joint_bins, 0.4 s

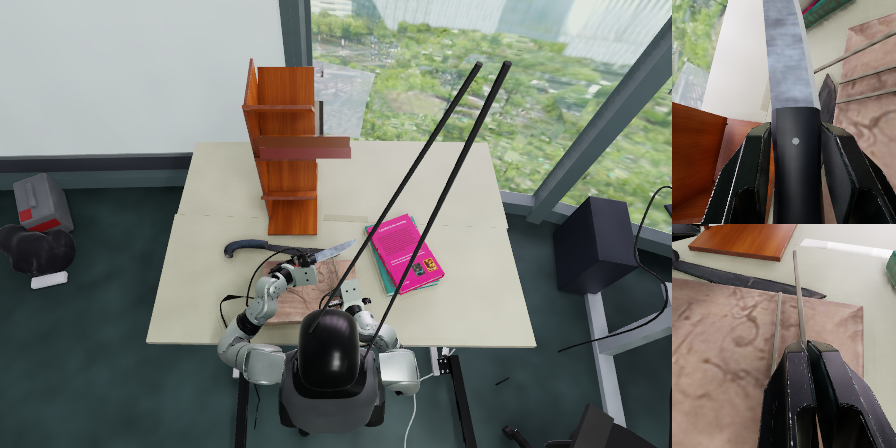R joints -13 -15 23 -54 43 65 -44, 260 -23 93, 87 29 -40, 31 -95 0, 2. L joints -31 39 -17 -41 20 38 -52, 316 71 135, 69 -57 -45, -65 -22 -72, 27. Camera -176 2 1170, 51 0 -86, 3 -100 2

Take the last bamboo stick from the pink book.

128 128 128 128 128 128 128 0 138 134 139 121 119 118 123 0
